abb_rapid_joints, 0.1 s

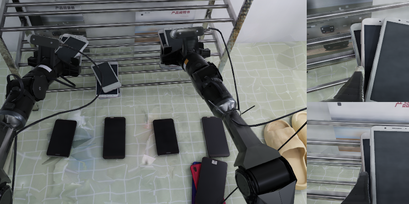R joints 14 114 -104 -20 21 22, 589 -172 263, 89 9 -45, 11 -99 2, 66. L joints -10 112 -100 -17 19 17, 585 167 245, 85 -24 -47, -28 -96 -2, 77. Camera -2 5 903, 53 -11 -84, -10 -99 6
T_ROB_R: MoveAbsJ [14.1,113.9,-104.3,-19.6,20.7,21.7], vmax, fine, tool0;
T_ROB_R: g_MoveTo 65.7;
T_ROB_L: MoveAbsJ [-9.8,112.3,-100.1,-17.3,18.7,16.8], vmax, fine, tool0;
T_ROB_L: g_MoveTo 76.6;

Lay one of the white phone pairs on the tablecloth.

T_ROB_R: MoveAbsJ [14.3,113.0,-104.1,-19.5,20.8,21.3], vmax, fine, tool0;
T_ROB_R: g_MoveTo 60.3;
T_ROB_L: MoveAbsJ [-9.6,110.9,-100.3,-17.1,17.7,16.6], vmax, fine, tool0;
T_ROB_L: g_MoveTo 60.9;
